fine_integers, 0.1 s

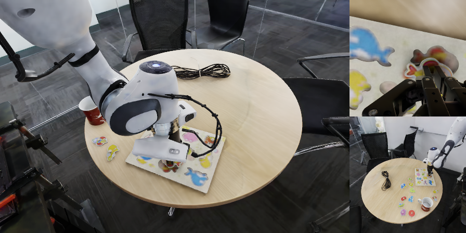R 507 -199 27, -6 -4 -100, -60 80 1, 12. Camera 341 -493 589, 39 56 -73, 75 -65 -9
50689,-19875,2714,9641,-29153,270,1224

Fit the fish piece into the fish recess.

49877,-19447,3593,9870,-29171,180,8
